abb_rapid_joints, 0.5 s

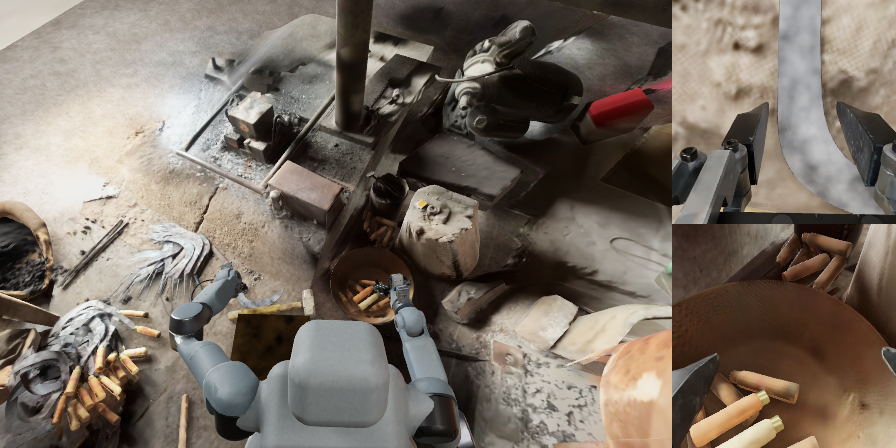R joints -70 69 19 102 20 -34 5, 538 -215 232, 81 12 -58, 16 -99 2, 101. L joints 13 -50 63 -41 -119 30 -20, 525 438 16, 19 7 -98, 38 -92 1, 44. Camera -85 11 1614, 53 0 -85, 2 -100 2
T_ROB_R: MoveAbsJ [-70.1,68.5,19.4,102.1,20.3,-34.1,4.9], vmax, fine, tool0;
T_ROB_R: g_MoveTo 101.4;
T_ROB_L: MoveAbsJ [13.3,-49.7,62.6,-41.4,-119.0,30.3,-20.3], vmax, fine, tool0;
T_ROB_L: g_MoveTo 44.2;

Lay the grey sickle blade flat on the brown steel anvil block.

T_ROB_L: MoveAbsJ [12.8,-50.8,65.1,-39.6,-119.8,29.8,-19.0], vmax, fine, tool0;
T_ROB_L: g_MoveTo 43.3;
